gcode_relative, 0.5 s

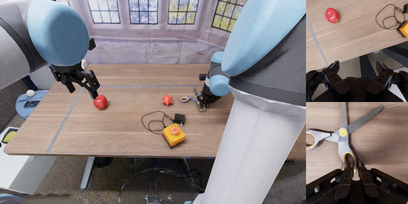R 577 -266 25, -1 0 -100, 1 -100 0, 9. L 384 248 306, 0 0 -100, -34 -94 0, 85. Camera 41 8 630, 68 2 -73, 1 -100 -2

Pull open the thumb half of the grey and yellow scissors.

T1 G91 G1 X0.3 Y-0.5 Z1.5 A0.2 B-0.3 C0.0 S24.0
T2 G91 G1 X0.2 Y-0.2 Z0.3 A0.0 B0.0 C0.0 S84.9
